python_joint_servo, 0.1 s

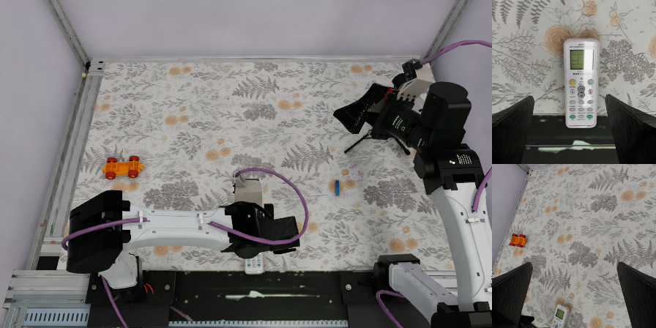R joints 3 56 62 -27 -28 24, 294 -199 325, 80 51 -31, 30 -79 -53, 85. L joints -81 93 65 -57 -33 -81, 108 26 91, 55 1 -83, 3 -100 1, 70. Camera -184 21 976, 48 1 -88, 0 -100 -1
right.servo_j([0.046, 0.982, 1.089, -0.477, -0.488, 0.418])
right.gripper.move(0.085)
left.servo_j([-1.413, 1.616, 1.130, -0.991, -0.574, -1.422])
left.gripper.move(0.070)

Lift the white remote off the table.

left.servo_j([-1.428, 1.660, 1.185, -1.031, -0.550, -1.453])
